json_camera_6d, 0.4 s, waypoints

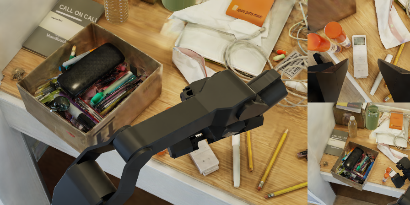R 98 58 989, -15 19 97, 92 -32 21, 58. Camera 932, 0 -56 -83
{"arm": {"position": [0.098, 0.058, 0.989], "rotation": [-0.353, -0.927, 0.128, 0.923, -0.323, 0.207], "gripper": 0.058}}

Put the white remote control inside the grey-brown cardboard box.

{"arm": {"position": [0.097, 0.095, 1.044], "rotation": [-0.334, -0.932, 0.139, 0.923, -0.294, 0.247], "gripper": 0.058}}
